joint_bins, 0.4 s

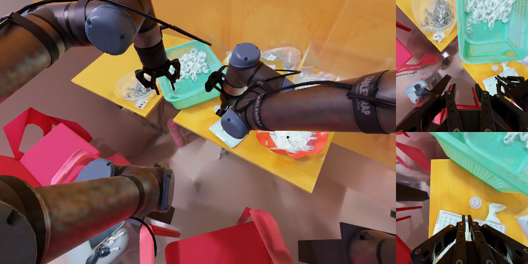R joints -28 -116 -108 -34 92 -8, 399 111 40, 8 23 -97, 94 -34 0, 11. L joints -82 -68 -122 -82 90 -23, 337 299 220, -1 0 -100, 51 -86 -1, 51. Camera -60 26 657, 48 23 -85, 25 -96 -12

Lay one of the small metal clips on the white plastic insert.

121 122 140 122 130 121 0 128 128 128 128 128 128 147
